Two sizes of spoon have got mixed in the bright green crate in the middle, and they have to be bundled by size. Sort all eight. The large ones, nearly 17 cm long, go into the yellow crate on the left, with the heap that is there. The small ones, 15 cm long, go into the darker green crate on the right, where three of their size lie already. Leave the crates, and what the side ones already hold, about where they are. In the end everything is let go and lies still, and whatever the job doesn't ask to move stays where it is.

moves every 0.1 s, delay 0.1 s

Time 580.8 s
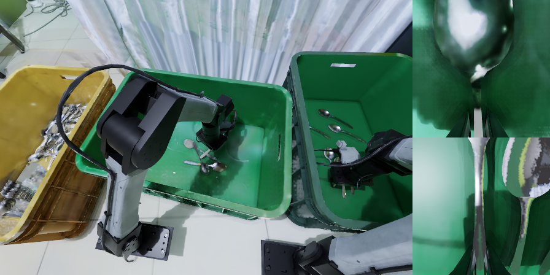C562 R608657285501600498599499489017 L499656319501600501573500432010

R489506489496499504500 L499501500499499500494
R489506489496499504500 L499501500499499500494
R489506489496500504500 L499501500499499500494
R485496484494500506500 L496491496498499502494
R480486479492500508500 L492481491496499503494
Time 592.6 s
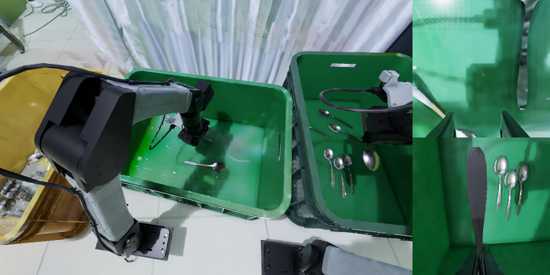C562 R593593293506599512599496489004 L487641319500600502554499584035

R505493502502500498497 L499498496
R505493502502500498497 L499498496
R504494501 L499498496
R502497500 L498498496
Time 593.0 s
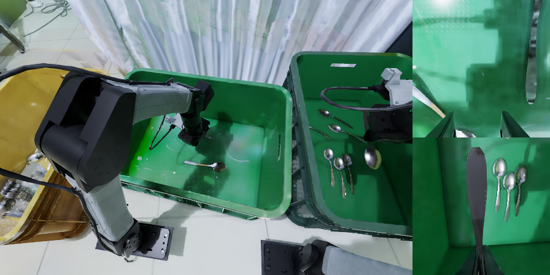C562 R593592294506599514599495489004 L487641319500600502553499585035

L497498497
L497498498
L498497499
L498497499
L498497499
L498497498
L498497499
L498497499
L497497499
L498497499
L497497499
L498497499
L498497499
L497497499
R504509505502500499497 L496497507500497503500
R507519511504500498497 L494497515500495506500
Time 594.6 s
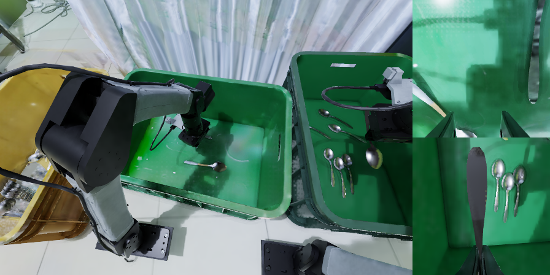C562 R594592294507599514599495489004 L487641318500600501553499585035

R511546514503500498497 L499500538502492507500
R513568516 L503504557504491507500
R514585514499500500497 L503516552505492504500
R515592515497500501497 L499526536504494503500
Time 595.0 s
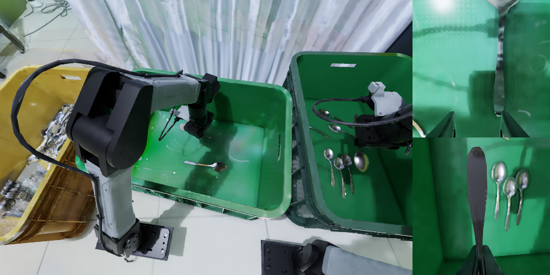C562 R595606296507599514599494489004 L490642330495600504548499588035

R513596512495499502497 L494529514501496502500
R511595509495499503497 L496527509
R508586503494500503497 L497520509
R505577499494500504497 L496517507502499500500
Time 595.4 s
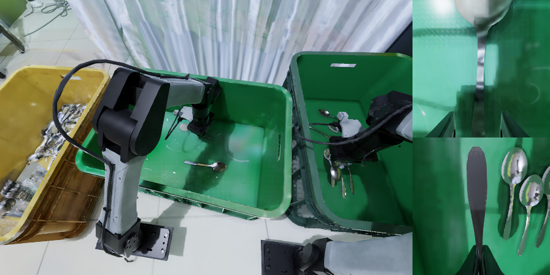C562 R598636297502600504599498490004 L490651334493600504546500589035

R502558497495500503497 L495516505
R499545495495500503497 L495515504
R497531493496500503497 L495513504
R495525491495500503497 L494512504
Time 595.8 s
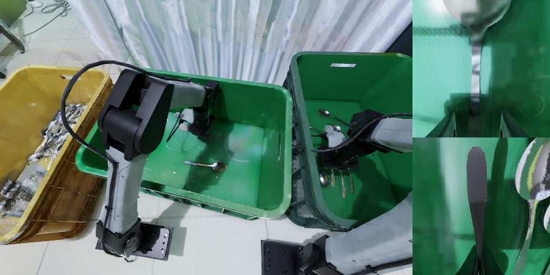C562 R600653297500600499599500489004 L490655335493600504546499589035

R495518490495500503497 L494512503
R494514489496500503497 L493512501500499502500
R494511490496500503497 L493511501
R494510490496500503497 L493511501
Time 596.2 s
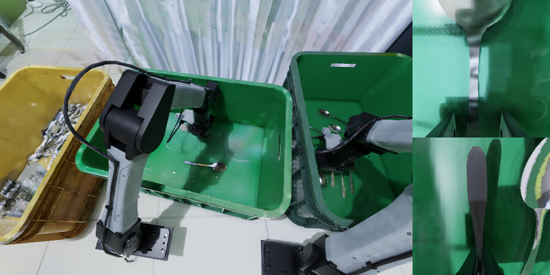C562 R600656297499600499599500490004 L490656335493600505546499589035

R493510489496500503497 L493511501
R493510489496500503497 L493511501
R493510489496500503497 L493511501
R493510488495500503497 L493511501
R493510488495500503497 L493511501
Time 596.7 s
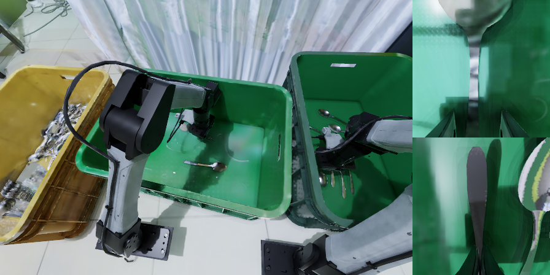C562 R600656297500600499599500490004 L490656335493600505546499589035

R494509489496500503497 L493511501
R494508490496500503497 L493511501
R494508490496500503497 L493511501
R494508490496500503497 L493511501
R494508491496500502497 L493511501
R494508491496500502497 L493511501
R494508491496500502497 L493511501
R494508491496500503497 L493511501
R494508491496500503497 L493511501
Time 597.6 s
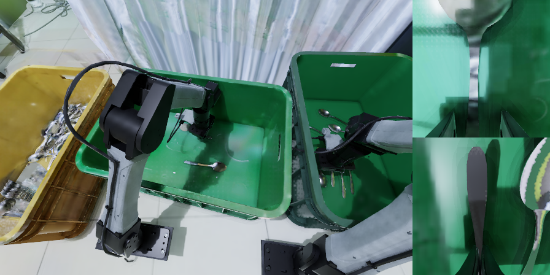C562 R600657297499600498599501490004 L490656335493600505546499589035

R494506492497500502497 L493511501
R495504493 L493511501
R496504493 L493511501
R496503495 L493511501
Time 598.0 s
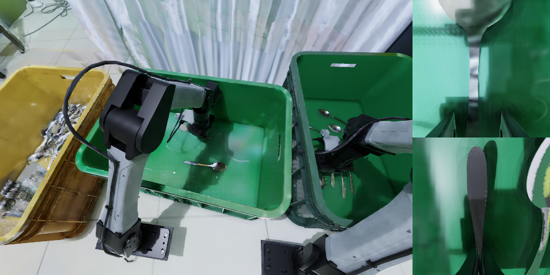C562 R599658296498600497599501490004 L490656335493600505546499589035

R497503496 L493511501
R497503496 L493511501
R497503496 L493511501
R497503496 L493511501
R497503496 L493511501
R497503496 L493506501
R497503496 L493501501
R497502497499500501514 L493501501500499502464
R498501498499500501514 L493501501500499502464
R499500499499500501511 L494501502500499501486
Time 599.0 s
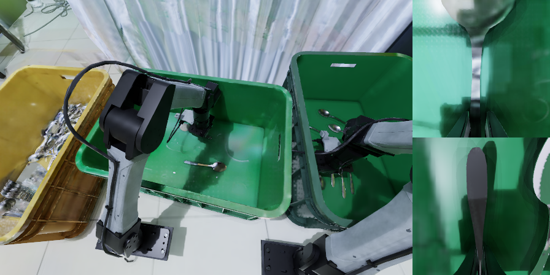C562 R599659295498600496599502490011 L490656335493600504546499589011

L494501502500499501492
L495501502500499501492
L495501502500499501492
R496491493497500502500 L494491497498499502492
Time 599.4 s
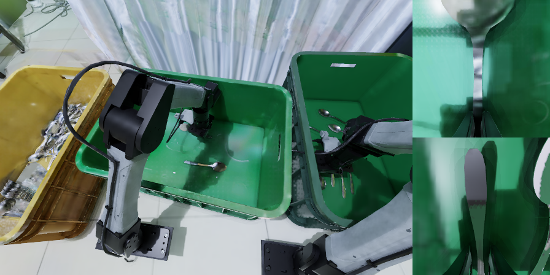C562 R599659295498600496599502490017 L490656335493600504545499589008

R493481488495500503500 L491482493496499503492
R491454484494500503508 L486455489496500502492
R492427486496500502508 L482428490498501500492
R497402495502500498518 L475404492504501497492
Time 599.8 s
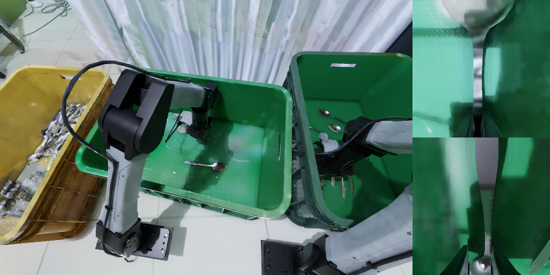C562 R596654291494599490599505489022 L487653331490599499545505589008

R499394499506500497514 L469394491507502494492
R499400498507500496521 L459400483507502494492
R498409498507500496514 L452412475505502494492
R499428498506500496514 L446423469504502495492
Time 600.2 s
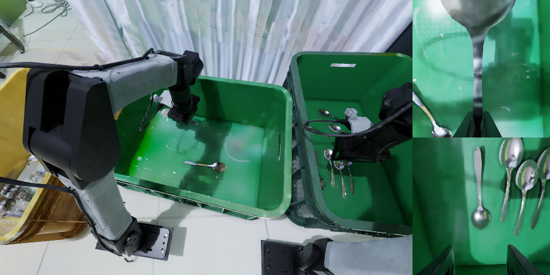C562 R598622294500600500599500490047 L477621331496599510543493590008

R500442499506500497507 L443428467505502496492
R500459500505500497507 L438435465506503497492
R501468501505500497500 L433441465506503499492
R501477501504500497500 L427454464505502502492
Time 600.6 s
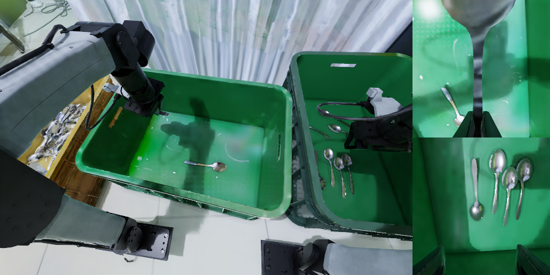C562 R599607295503600505599497490059 L457598323499598519538483591008

R501482501504500497500 L424463465505502504492
R501485502504500498500 L421474465504501505492
R501485502505500498500 L419481464503500506492
R501485503505500497500 L419489464500500507492
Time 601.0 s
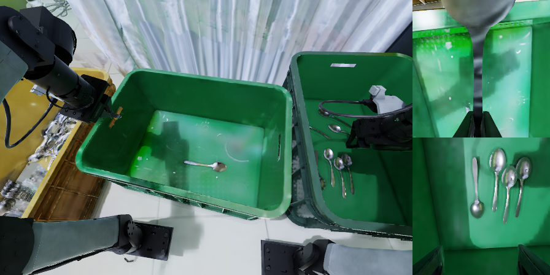C562 R599605295503600505599498490059 L429587312492597523530480593008

R502485503505500497500 L420494465499500507492
R502485503505500497500 L419497466498501507492
R502485503505500497500 L417498468498501506492
R502485503505500497500 L420499473498501505492
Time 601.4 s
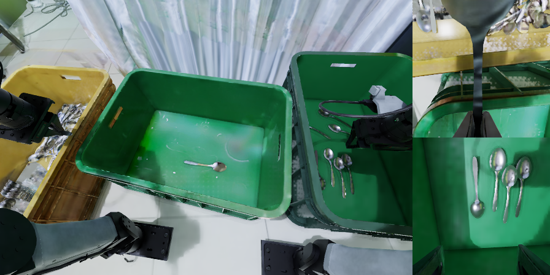C562 R599605294503600505599498490059 L401587298485597517520486597008

R502485503505500497500 L423498477498501505492
R502485503505500497500 L439497485500502504492
R502485503505500497500 L451497490501503504492
R502487503505500497500 L466496495502503504492
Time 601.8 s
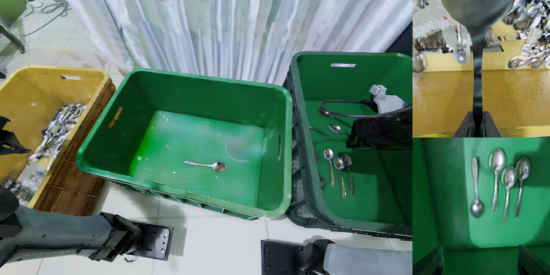C562 R599604295503600506599497490059 L378590289484598510513492599008

R502492502503500498500 L474494498503502504492
R501498501 L482492502503502504492
L487491505504503504492
L491491506504503504492
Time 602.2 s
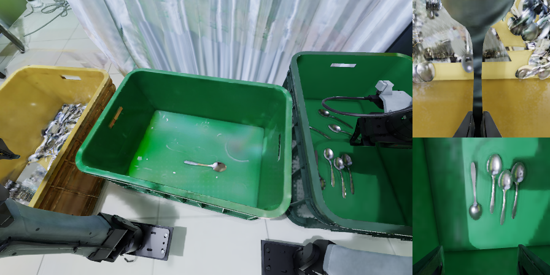C562 R599602295505599509599496489059 L372591286484598509513493599008

L492491505504503504492
L492491505504502504492
L492491505504502504492
L492491505504502504492
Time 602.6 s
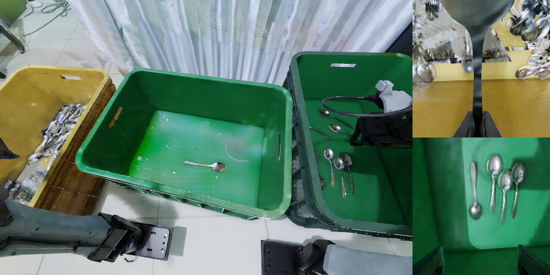C562 R599602295505599509599496489059 L372591286484598509514493599008

L492491505504502504492
L492491505504502504492
L492491505504502504492
L492491505504502504492
L493492505504501504492
L495494504503501503492
L497496503
